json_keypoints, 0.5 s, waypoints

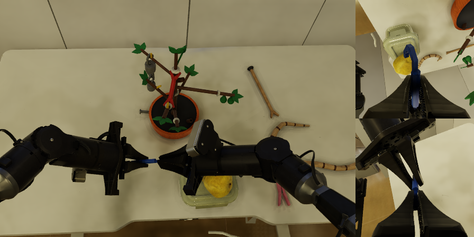R 262 11 220, 13 90 -42, 95 -24 -22, 4. L 270 63 199, 18 -70 -69, 97 1 24, 9. Camera -2 0 855, 50 -2 -86, 1 -100 3
{"right": {"points": [246.1, -97.0, 271.0, 250.4, 13.6, 223.0, 273.3, 7.7, 217.6]}, "left": {"points": [247.9, 147.4, 281.7, 283.7, 63.6, 202.2, 255.8, 63.3, 195.2]}}

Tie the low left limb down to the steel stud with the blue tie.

{"right": {"points": [246.2, -97.2, 270.7, 238.4, 16.5, 225.6, 285.5, 4.3, 214.5]}, "left": {"points": [247.6, 146.5, 280.9, 279.6, 62.6, 200.6, 260.2, 62.3, 195.7]}}
